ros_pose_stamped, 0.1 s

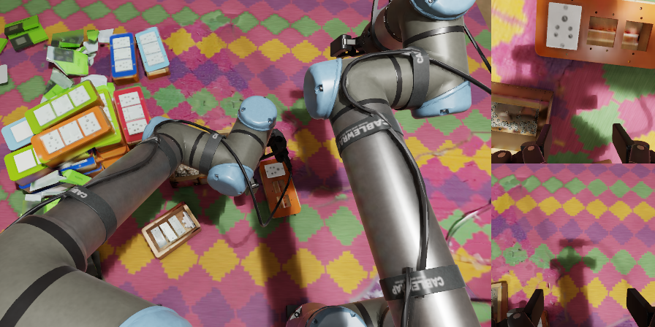R 548 -287 410, 47 0 -88, 2 -100 1, 88. L 380 -38 112, -4 8 -100, -93 -36 1, 67. Camera 25 -36 974, 42 -2 -91, 1 -100 2
right_pose: {position: {x: 0.5476, y: -0.2873, z: 0.4098}, orientation: {x: 0.970, y: 0.009, z: 0.243, w: 0.005}}
right_gripper: {position: 0.0876}
left_pose: {position: {x: 0.3802, y: -0.0385, z: 0.1121}, orientation: {x: -0.822, y: 0.567, z: 0.040, w: 0.019}}
left_gripper: {position: 0.0674}

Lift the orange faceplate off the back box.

right_pose: {position: {x: 0.5476, y: -0.2873, z: 0.4099}, orientation: {x: 0.970, y: 0.009, z: 0.244, w: 0.005}}
left_pose: {position: {x: 0.4167, y: -0.0972, z: 0.1041}, orientation: {x: -0.798, y: 0.603, z: 0.015, w: 0.006}}
left_gripper: {position: 0.0673}
